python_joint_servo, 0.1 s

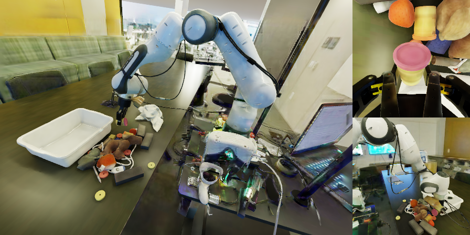R joints 2 43 -2 -107 32 154 -43, 647 20 94, 11 22 -97, -28 94 18, 43. Camera 183 647 634, 16 -83 -53, -95 -28 15
arm.servo_j([0.035, 0.752, -0.032, -1.862, 0.558, 2.682, -0.747])
arm.gripper.move(0.043)

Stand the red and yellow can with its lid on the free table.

arm.servo_j([0.128, 0.711, -0.104, -1.789, 0.389, 2.434, -0.686])
arm.gripper.move(0.004)
